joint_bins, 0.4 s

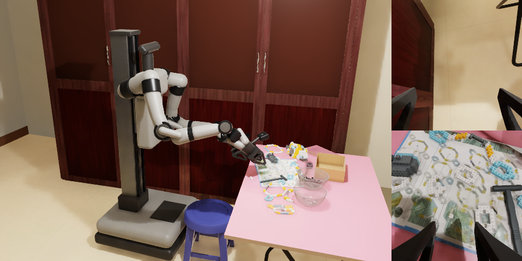R joints -22 17 -14 -93 4 54 -32, 672 -118 66, 57 42 -70, 59 -81 -1, 42. L joints 21 16 4 -117 -3 45 -2, 518 279 -88, 73 14 -67, 1 -98 -20, 89. Torso joints 400. Base. Camera 938 -1772 820, -32 88 -34, 94 34 0

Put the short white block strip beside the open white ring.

146 151 140 101 137 133 129 120 128 128 128 128 128 128 128 253 128 128 128 128
